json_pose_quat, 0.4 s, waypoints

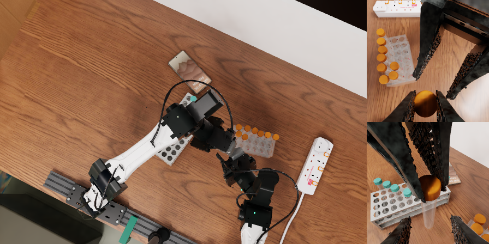R 333 -66 230, 47 80 -37, 86 -51 -1, 37. L 345 -46 265, -2 -66 -75, -100 1 1, 20. Camera 159 -11 1470, 16 8 -98, 44 -90 0
{"right": {"position": [0.333, -0.066, 0.230], "rotation": [0.279, -0.722, -0.407, -0.485], "gripper": 0.037}, "left": {"position": [0.345, -0.046, 0.265], "rotation": [0.253, 0.660, -0.665, 0.243], "gripper": 0.020}}

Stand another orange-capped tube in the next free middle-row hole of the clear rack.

{"right": {"position": [0.332, -0.063, 0.233], "rotation": [0.285, -0.720, -0.408, -0.483], "gripper": 0.038}, "left": {"position": [0.338, -0.055, 0.272], "rotation": [0.270, 0.646, -0.670, 0.246], "gripper": 0.015}}
